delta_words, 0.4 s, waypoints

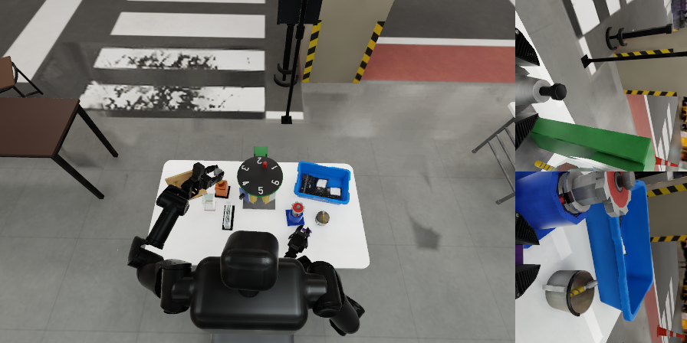R 266 1408 469, 44 43 79, 87 0 -48, 20. L -192 1235 727, 55 43 72, 79 -1 -61, 48. Camera 1473, 1 86 51, 100 -1 0

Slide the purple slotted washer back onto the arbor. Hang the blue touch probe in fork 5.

R left 71 up 60 away 7 ccw 26 tipleft 1 close 13 L up 1 away 1 tipaway 0 close 13
